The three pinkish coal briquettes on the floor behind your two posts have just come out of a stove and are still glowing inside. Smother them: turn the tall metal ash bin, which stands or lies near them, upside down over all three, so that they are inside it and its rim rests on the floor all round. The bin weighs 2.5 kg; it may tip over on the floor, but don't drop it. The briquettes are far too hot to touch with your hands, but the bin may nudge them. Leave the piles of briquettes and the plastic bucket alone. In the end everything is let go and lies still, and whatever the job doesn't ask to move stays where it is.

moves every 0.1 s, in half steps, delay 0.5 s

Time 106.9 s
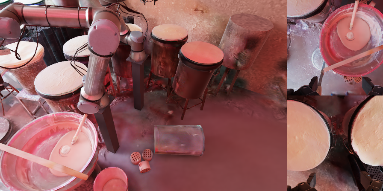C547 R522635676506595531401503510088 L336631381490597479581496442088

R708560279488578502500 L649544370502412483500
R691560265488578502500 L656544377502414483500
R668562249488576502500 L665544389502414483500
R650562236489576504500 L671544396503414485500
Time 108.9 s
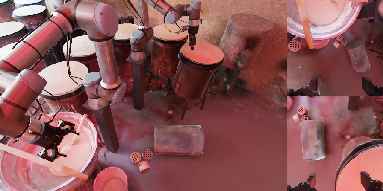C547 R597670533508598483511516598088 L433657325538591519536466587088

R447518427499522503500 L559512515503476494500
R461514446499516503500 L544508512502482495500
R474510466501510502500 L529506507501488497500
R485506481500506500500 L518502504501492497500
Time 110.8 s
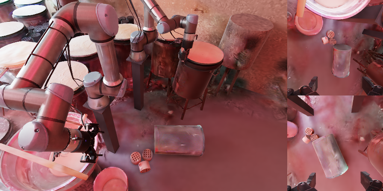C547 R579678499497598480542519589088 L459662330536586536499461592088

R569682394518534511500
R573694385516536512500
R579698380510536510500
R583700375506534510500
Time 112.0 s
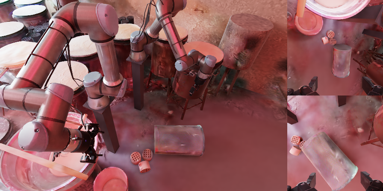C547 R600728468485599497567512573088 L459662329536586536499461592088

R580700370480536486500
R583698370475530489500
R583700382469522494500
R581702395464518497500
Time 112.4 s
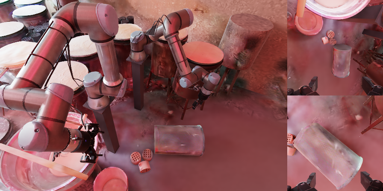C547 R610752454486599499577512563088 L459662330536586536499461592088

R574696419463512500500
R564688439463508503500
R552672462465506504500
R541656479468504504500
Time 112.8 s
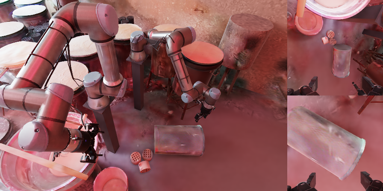C547 R621779436492599493588510547088 L459662330536586536499461592088

R530632492472502504500
R522612502477500504500
R513584507481500504500
R509564508486500503500
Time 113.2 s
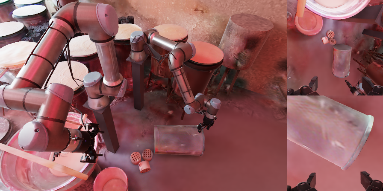C547 R630802425492597479590516540088 L459662330536586536499461592088

R504542507492500502500
R501526506
R500516504
R500510504
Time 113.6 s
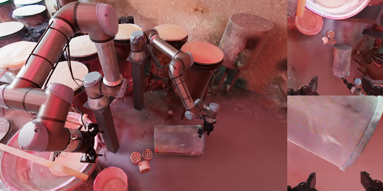C547 R634819422490594467590522537088 L459662330536586536499461592088

R500508504
R500506504
R500506504
R499504503
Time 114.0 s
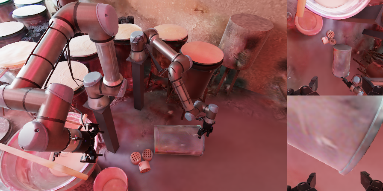C547 R635824423489592463590524536088 L459662330536586536499461592088

hold
hold
hold
hold
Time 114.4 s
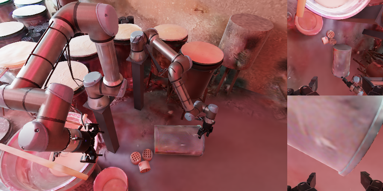C547 R635825423489592463590525536088 L459662330536586536499461592088

hold
R501506497
R500512496
R500530491
R498546488499500498500
R494554485
R492556482
R488550484
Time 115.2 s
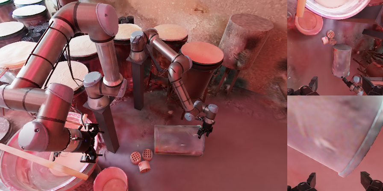C547 R635825423489592463590525536088 L459662330536586536499461592088

R487544485
R486526487
R485512490498500501500
R484498495497502502500
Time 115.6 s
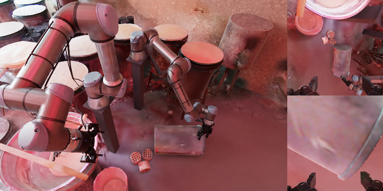C547 R635830422489592463590525536088 L459662330536586536499461592088

R482488496495502503500
R481480499493502504500
R484470495491502505500
R483470498491502505500
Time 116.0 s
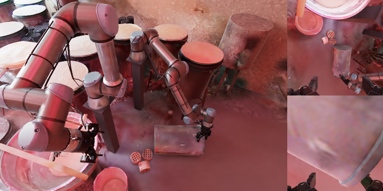C547 R634835420490592463590524536088 L459662330536586536499461592088

R483468498492502507500
R484468500491502508500
R487466501491502508500
R486466503489504509500
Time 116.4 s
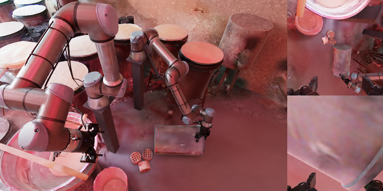C547 R632835421488592461590526535088 L459662330536586536499461592088

R487464505489504509500
R483460507486506508500
R483458510486506508500
R479452516483508510500
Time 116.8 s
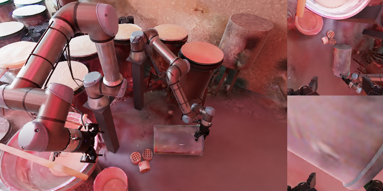C547 R629832421486590459590529533088 L459662330536586536499461592088

R477446520481508511500
R470436533478512510500
R464426541475514509500
R451412551482514508500
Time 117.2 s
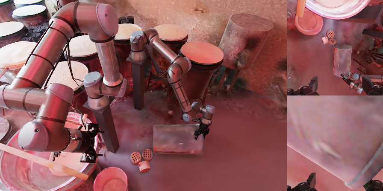C547 R628829422482587455589534530088 L459662330536586536499461592088

R439402555486516508500
R426394544495520507500
R416392529499526507500
R406386512507540508480
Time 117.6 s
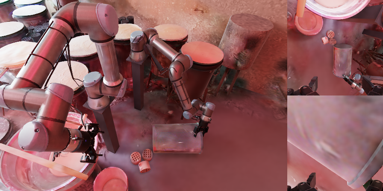C547 R625825424477584450588539526088 L459662330536586536499461592088

R397384496510552510480
R387384483513562511467
R381388473514570513467
R370396470518574515466
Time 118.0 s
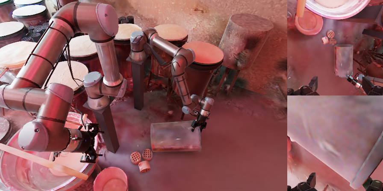C547 R618814431470579447588544516088 L459662330536586536499461592088

R363404469518576515477
R357410475521576516476
R353416480523574517481
R348422492527570515481
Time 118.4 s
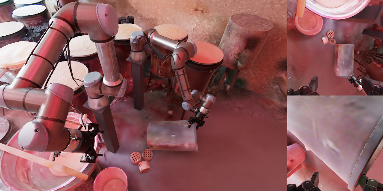C547 R606801432458580457588547501073 L459662330536586536499461592088

R345428502528566514485
R343436520528560509485
R344440533527558508489
R347450550524552502490
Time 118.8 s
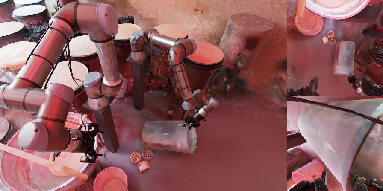C547 R590790429442579479581554478046 L459662330536586536499461592088

R349456562520550498493
R356462574512544493494
R361466583506538490500
R372472586497528486500
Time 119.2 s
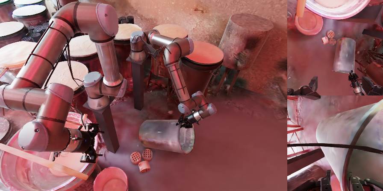C547 R571782429435576505570562464030 L459662330536586536499461592088

R380478588490522483500
R395484582487514482500
R405488576485508481500
R424490564486504483500
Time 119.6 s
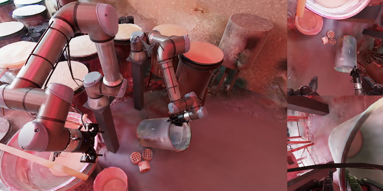C547 R555777435438574524562566457023 L459662330536586536499461592088

R436492554487502485500
R454494540490502487500
R464494530492502491500
R479496519494500494500
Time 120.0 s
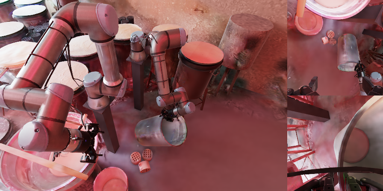C547 R540775445445578530560561449020 L459662330536586536499461592088

R487496510
R495496503
R497496499
R499496498
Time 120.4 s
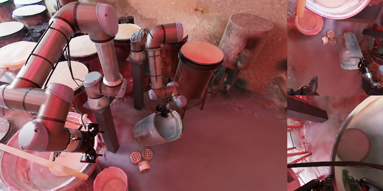C547 R530774453452584526563554444020 L459662330536586536499461592088

R501496497
hold
hold
hold
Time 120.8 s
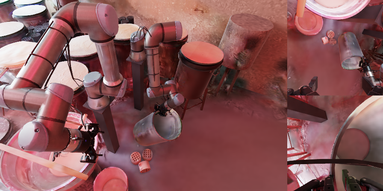C547 R528774455453585525564552444020 L459662330536586536499461592088

hold
hold
R500502500500502500480
R500502500500500500480
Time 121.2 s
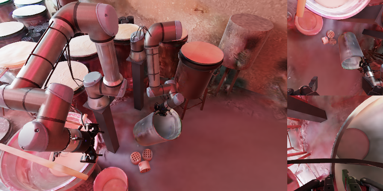C547 R528773455453585524565551443020 L459662330536586536499461592088

R500502500500500500480
hold
R498502501500500500490
R499500503501500502493
R499500503501500502494
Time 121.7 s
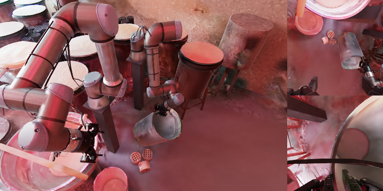C547 R528773455453585524564551443020 L459662330536586536499461592088

R499500503501500502494
hold
hold
hold
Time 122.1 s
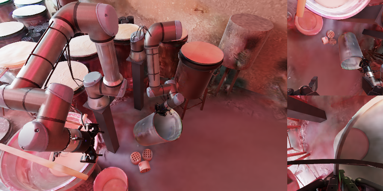C547 R528773455454585524564551443006 L459662330536586536499461592088

hold
R498496501
R500490500
R500484500
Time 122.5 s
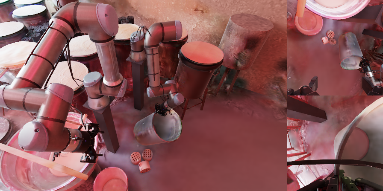C547 R528773455453585524564552443006 L459662330536586536499461592088

R500478500
R499470498
R500464496
R503458510499504498495
R500500500500500500495
hold
R499510487
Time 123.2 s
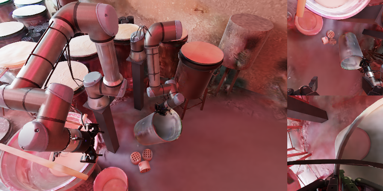C547 R528773456453585525564552444006 L459662330536586536499461592088

R499518478
R496522472
R494524469
R492524465
